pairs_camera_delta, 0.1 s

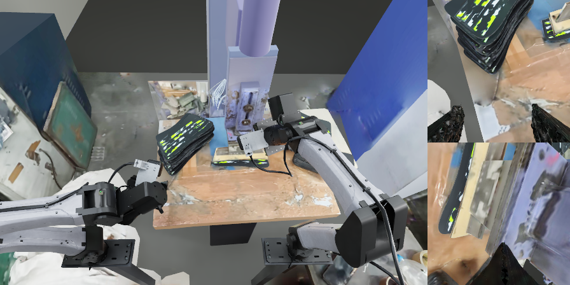R 143 -14 823, -28 6 96, -33 -94 -4, 0. L -172 121 772, 19 -23 95, 96 23 -14, 58. Camera 853, 0 -57 -82

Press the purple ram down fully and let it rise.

R: position x=-6 y=-22 z=-4 rotation rx=+3.0 ry=-2.0 rz=+1.3 | L: position x=+0 y=+0 z=+0 rotation rx=-0.1 ry=-0.1 rz=+0.0 grip=-1
